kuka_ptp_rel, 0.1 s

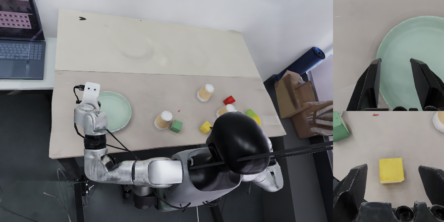R joints 20 -56 -35 -46 51 58 33, 206 -191 91, 59 44 -68, 59 -80 -1, 57. L joints -18 62 23 -6 -23 76 -42, 310 325 94, 67 -9 -74, -16 -99 -2, 33. Camera -80 304 806, 42 -32 -85, -14 -95 29

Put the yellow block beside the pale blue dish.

R: PTP_REL {A1 1.03, A2 -1.19, A3 0.17, A4 0.41, A5 1.23, A6 -1.38, A7 -1.03}
R: GRIP(55.8)
L: PTP_REL {A1 0.13, A2 -0.29, A3 0.33, A4 -0.02, A5 0.20, A6 0.32, A7 0.46}
L: GRIP(31.7)
